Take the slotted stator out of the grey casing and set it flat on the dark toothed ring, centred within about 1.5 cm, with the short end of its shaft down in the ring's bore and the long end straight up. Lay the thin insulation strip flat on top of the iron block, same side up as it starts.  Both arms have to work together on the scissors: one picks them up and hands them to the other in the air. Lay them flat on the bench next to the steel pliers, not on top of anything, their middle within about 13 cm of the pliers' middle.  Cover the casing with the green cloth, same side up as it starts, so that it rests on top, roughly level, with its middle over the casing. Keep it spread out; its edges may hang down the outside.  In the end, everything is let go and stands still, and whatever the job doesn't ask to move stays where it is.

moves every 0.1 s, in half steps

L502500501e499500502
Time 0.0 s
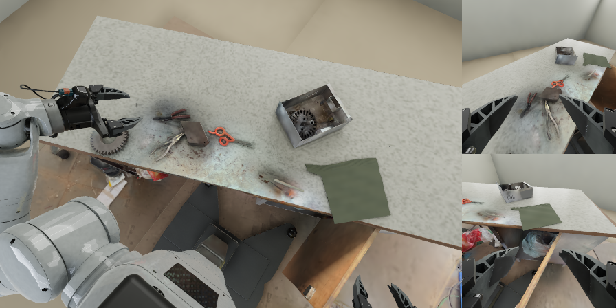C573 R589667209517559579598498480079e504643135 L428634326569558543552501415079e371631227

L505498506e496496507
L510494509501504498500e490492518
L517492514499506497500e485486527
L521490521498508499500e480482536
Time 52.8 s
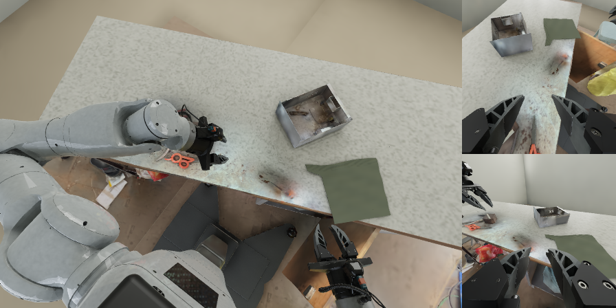C573 R557658246494542591600501507033e556574131 L491658302557582504507500400051e375609287

hold
L503500503499500497500e500500500
L510502507495496496500e504510501
L521506513488492492500e510524501
L536508518483488486500e518538504
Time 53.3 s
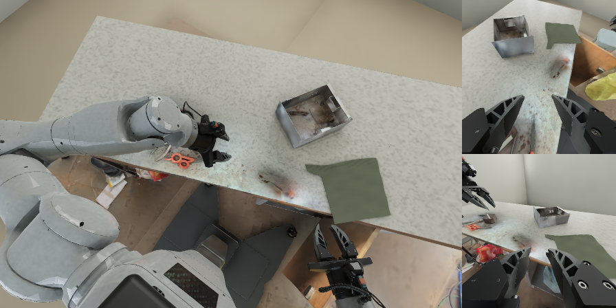C573 R557658246494542591600501507033e556574131 L494659304560580502511494401051e377612287

L549512518480486483500e526550504
L562516518474486481500e537558508
L578520512471488480500e550562514
L594522509471488480500e565564519
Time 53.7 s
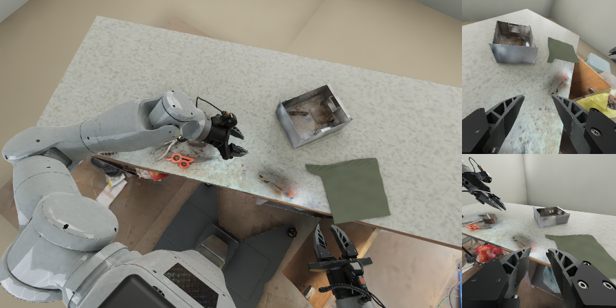C573 R557658246494542591600501507033e556574131 L508662307571570494518474405051e386624289

L609524495470492482500e581560524
L624524481469496484500e596554528
L637524466471502486500e611544533
L644524451475506492500e623530535
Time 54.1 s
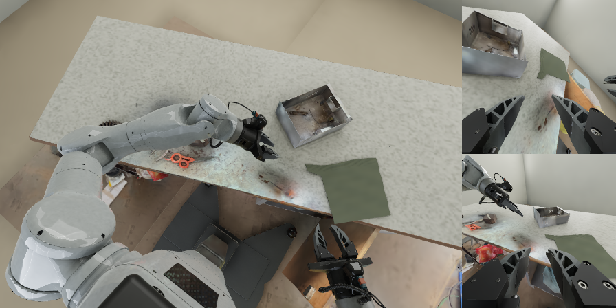C573 R557658246494542591600501507033e556574131 L534667301578559482516452413051e406634295

L648524438482508498500e633512536
L645524428489512503500e640494534
L637526426496514505500e642476528
L624528433505512510500e640460522
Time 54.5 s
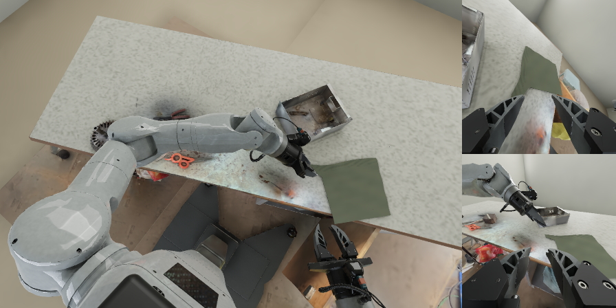C573 R557658246494542591600501507033e556574131 L563672287576559471510446416051e434632301

L611528443515512513500e636446514
L597526459525512514500e628434505
L585524483532508512500e619426496
L577514503537504510500e605422487
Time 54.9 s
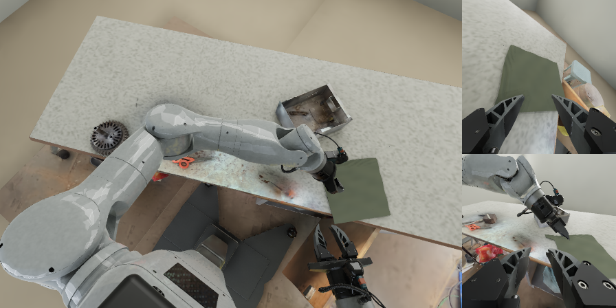C573 R557658246494542591600501507033e556574131 L583677278569569477508462408051e459620301

L565506525539502508500e592422481
L559492538538500506500e579426475
L553482551539496504500e565432473
L547474551535496501500e553440473
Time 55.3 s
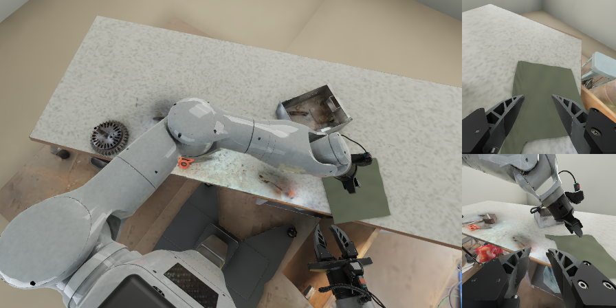C573 R557658246494542591600501507033e556574131 L595675285566575496509487401051e475606296

L537472543530498499500e540452475
L526474538521498498500e527466481
L515482524513498500500e516480488
L507492511e508492494
